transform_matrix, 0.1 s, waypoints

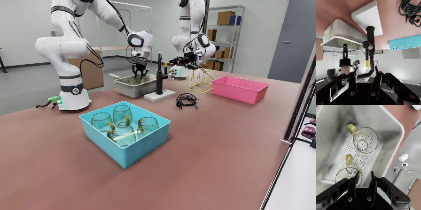R -32 -13 98, -22 -14 -96, -80 -54 26, 44. L 228 99 240, -41 -89 -22, 91 -42 3, 54. Camera 990 -823 429, -64 65 -40, 71 70 1
right matrix: 0.560 -0.798 -0.223 -0.032 -0.829 -0.542 -0.142 -0.013 -0.007 0.264 -0.964 0.098; gripper: 0.044
left matrix: 0.118 0.906 -0.407 0.228 0.193 -0.423 -0.885 0.099 -0.974 0.026 -0.224 0.240; gripper: 0.054

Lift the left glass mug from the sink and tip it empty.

right matrix: 0.566 -0.801 -0.198 -0.025 -0.825 -0.551 -0.128 -0.006 -0.006 0.236 -0.972 0.086
left matrix: 0.116 0.906 -0.408 0.229 0.190 -0.423 -0.886 0.099 -0.975 0.025 -0.221 0.240
